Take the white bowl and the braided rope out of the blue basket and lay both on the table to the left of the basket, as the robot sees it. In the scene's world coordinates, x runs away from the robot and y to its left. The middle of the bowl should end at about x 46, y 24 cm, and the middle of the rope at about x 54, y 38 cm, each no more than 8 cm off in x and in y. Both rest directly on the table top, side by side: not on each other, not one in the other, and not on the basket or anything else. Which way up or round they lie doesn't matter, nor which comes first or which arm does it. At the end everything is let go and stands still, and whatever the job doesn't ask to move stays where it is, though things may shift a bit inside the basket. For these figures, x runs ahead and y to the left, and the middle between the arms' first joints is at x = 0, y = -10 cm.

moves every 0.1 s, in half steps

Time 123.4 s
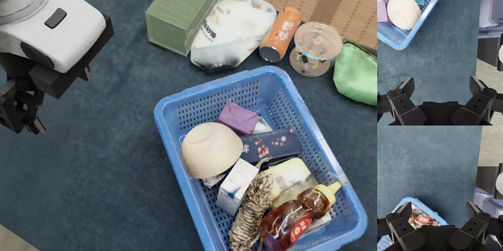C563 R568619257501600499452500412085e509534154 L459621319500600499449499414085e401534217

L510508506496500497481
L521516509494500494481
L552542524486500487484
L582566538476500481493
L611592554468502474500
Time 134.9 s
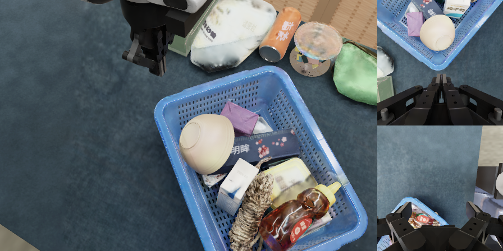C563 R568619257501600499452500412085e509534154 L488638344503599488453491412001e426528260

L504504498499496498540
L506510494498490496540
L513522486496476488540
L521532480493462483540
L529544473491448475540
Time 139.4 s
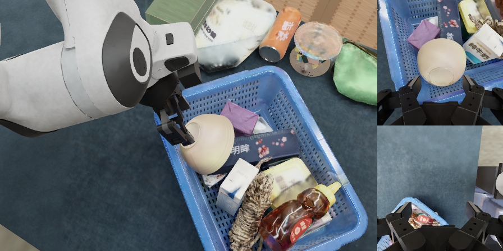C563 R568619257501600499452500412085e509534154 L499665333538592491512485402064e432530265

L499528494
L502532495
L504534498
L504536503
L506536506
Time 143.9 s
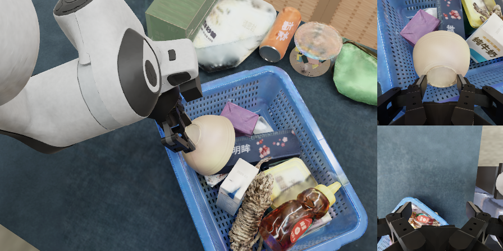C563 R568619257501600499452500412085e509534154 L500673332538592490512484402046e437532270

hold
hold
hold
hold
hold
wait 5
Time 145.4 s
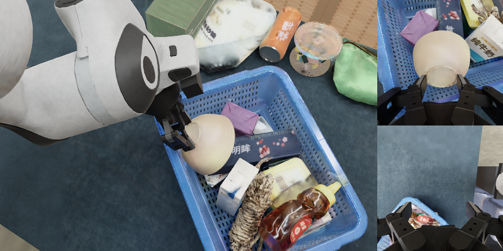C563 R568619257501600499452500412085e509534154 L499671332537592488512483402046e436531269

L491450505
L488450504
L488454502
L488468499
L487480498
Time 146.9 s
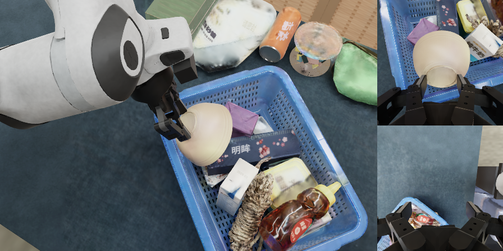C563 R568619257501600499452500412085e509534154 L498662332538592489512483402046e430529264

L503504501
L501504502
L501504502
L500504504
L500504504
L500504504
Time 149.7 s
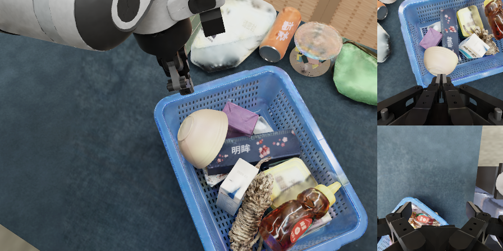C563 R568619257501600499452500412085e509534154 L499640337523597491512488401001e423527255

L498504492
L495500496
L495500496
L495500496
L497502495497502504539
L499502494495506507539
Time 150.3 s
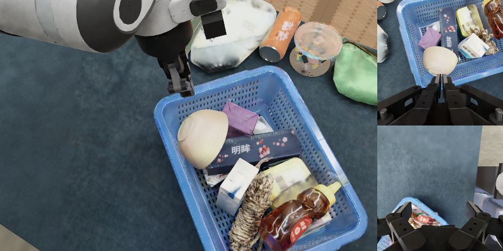C563 R568619257501600499452500412085e509534154 L499641336522597490512488401004e423527256

L503506489490514515536
L509508488486522521528
L519510490481530528520
L527512490477536533511
L532514492474540537500
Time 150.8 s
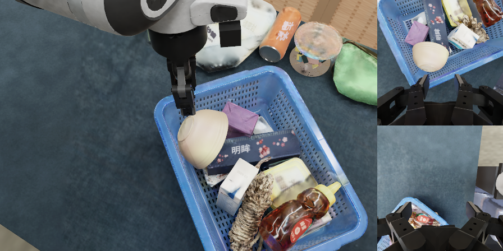C563 R568619257501600499452500412085e509534154 L500642332507598479499479402040e429528261

L534516495474542537500
L533518498475544538500
L531518499475544538500
L531516499473542539500
L531514499473542539500
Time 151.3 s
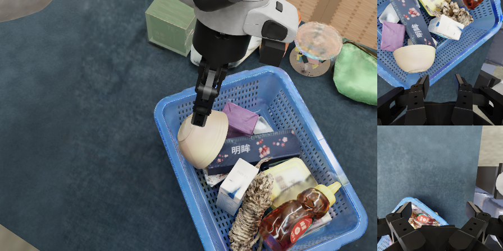C563 R568619257501600499452500412085e509534154 L505645328479592467480463409040e442534273

L530512502473542539500
L530512502475542538500
L530512502476542540500
L531510504476544540500
L531510504476544540500
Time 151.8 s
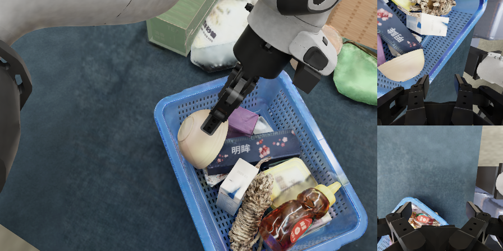C563 R568619257501600499452500412085e509534154 L509647325450578463468444424040e457546282

L532508505476542540500
L532508505476542540500
L531510506476542540500
L529510507477542537500
L529510507477542537500
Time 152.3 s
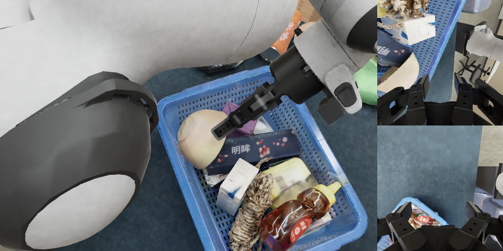C563 R568619257501600499452500412085e509534154 L513649323427561468465427441040e471561287

L526510506477540537500
L526510506478540539500
L523510508480536535500
L523508508485532531500
L521524505491520521500
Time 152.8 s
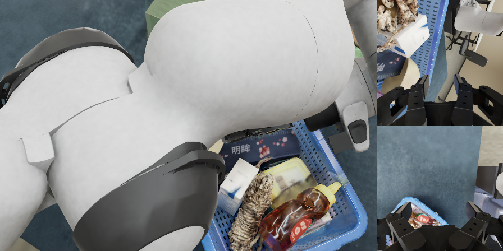C563 R568619257501600499452500412085e509534154 L516654322409539483470413462040e484580286

L520538503495510512500
L512542505498504508500
L505542509
L501532511
L504524512
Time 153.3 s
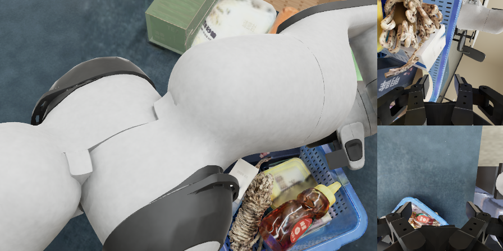C563 R568619257501600499452500412085e509534154 L517662321408535484472411465040e487589286

L504510512
L505500513
L505494513
L505490513
L504490512
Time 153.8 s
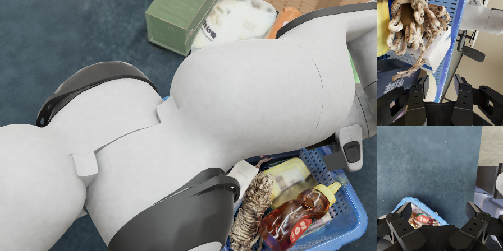C563 R568619257501600499452500412085e509534154 L517665321408535484472410465040e488591286

L504492512
L503492510
L500494504
L500496500
hold
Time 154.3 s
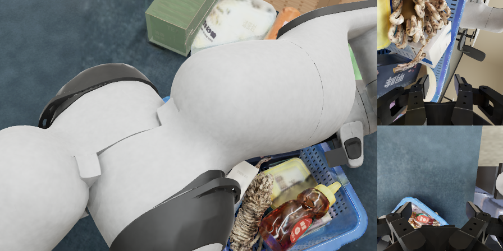C563 R568619257501600499452500412085e509534154 L518664323407535485472411464040e488592286

hold
hold
hold
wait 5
L500502500498498496500
L498504501495498496500
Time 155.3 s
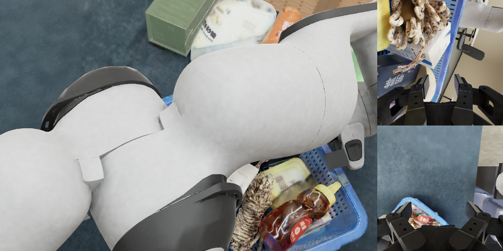C563 R568619257501600499452500412085e509534154 L518664323407534485473411465040e488592285

L498510501489494492500
L498516501485492490500
L499520498482490487500
L500524496483490486500
L502526495486490487500
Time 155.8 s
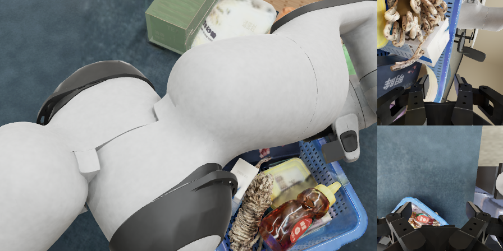C563 R568619257501600499452500412085e509534154 L516665324408535481471409470040e487592287

L502526492489492488500
L497526490490494490500
L493528488493494490500
L489526488494494492500
L485524485494494492500
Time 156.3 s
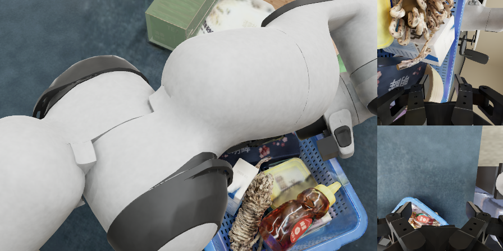C563 R568619257501600499452500412085e509534154 L515668325410537478469409473040e486592289

L488516486494496494500
L491510484494496494500
L496504484497496495500
L499502485497496495500
L499500485497496495500
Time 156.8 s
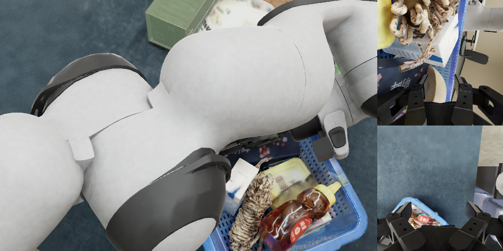C563 R568619257501600499452500412085e509534154 L514669325410537477469408474040e486592290

L499500485499496494500
L498500488499496494500
L494498489
L494500492
L494502494
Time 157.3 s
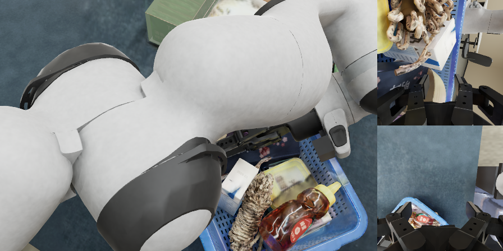C563 R568619257501600499452500412085e509534154 L515669323412540475466409475040e485589290

L497504495
L499506498
L502504499
hold
L504500503
L504500503
L504500503
L504500503
L504500503
L504500503
L504500503
hold
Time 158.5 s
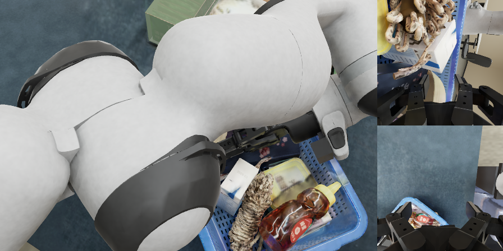C563 R568619257501600499452500412085e509534154 L514669323412540475467409474040e484588290

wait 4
L495504503
L489504506
L488504507
L484506509
L479506511
L477506512
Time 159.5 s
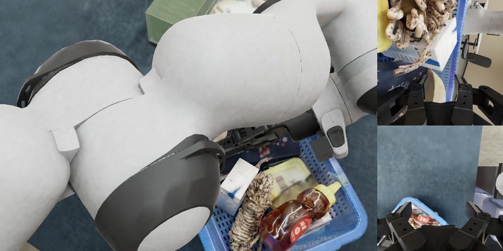C563 R568619257501600499452500412085e509534154 L514669323412540475467409474040e484588291

L474508511
L473508512
L475504509
L473502510
L473500510
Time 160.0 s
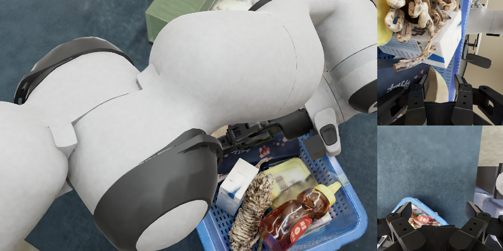C563 R568619257501600499452500412085e509534154 L512671324412539473467409474040e484588292

L475496509
L477494508
L479494507
L480494506
L481494508
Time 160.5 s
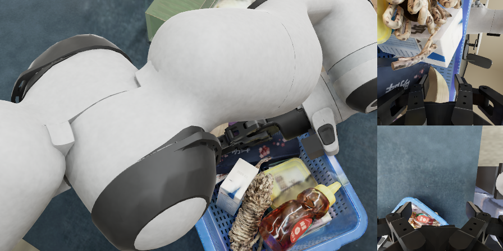C563 R568619257501600499452500412085e509534154 L511671325412540474467409474040e483587292

L480494506
L484496504
L488498499
L494500497
L498502496
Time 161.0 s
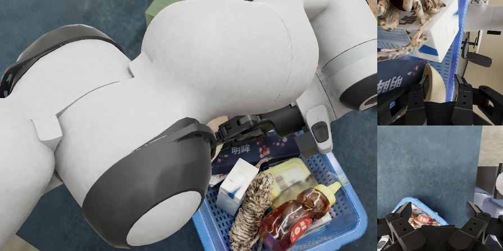C563 R568619257501600499452500412085e509534154 L508670325412540475467409474040e482584292

hold
L504502500
L504500500
L506500499
L506500499
L506500499
L505500502
L505500502
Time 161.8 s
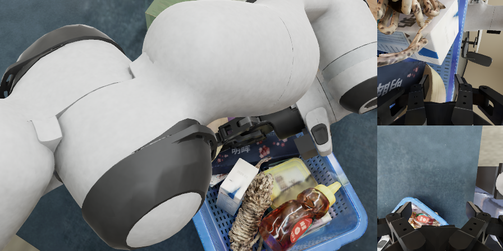C563 R568619257501600499452500412085e509534154 L508671325412539475467409475040e482584292

L504500503
hold
hold
hold
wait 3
L498502501501500502486
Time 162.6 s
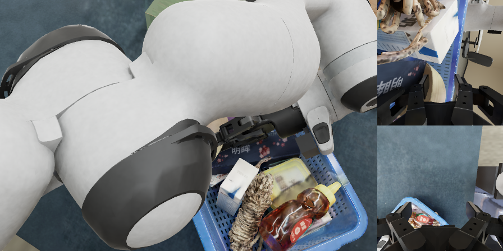C563 R568619257501600499452500412085e509534154 L509670325412540475466409474040e482584292

L497502499504500503486
L497500499508498502489
L496498500514496504500
L495494498521492505500
L493492499527492504500
